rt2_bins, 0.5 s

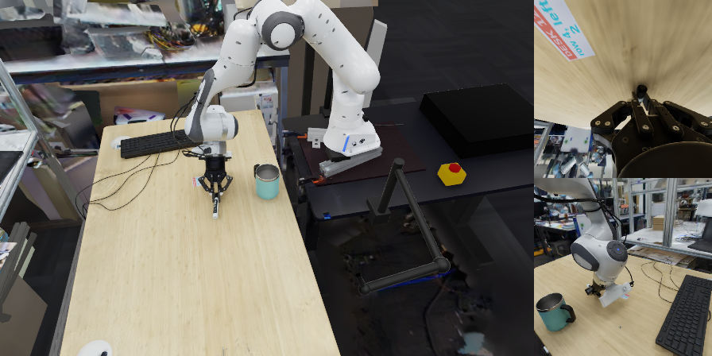R 520 119 15, 10 61 -78, -99 16 0, 17. Camera 504 1049 1050, -13 -69 -71, -98 19 0

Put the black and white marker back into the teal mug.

0 122 127 174 112 134 124 255
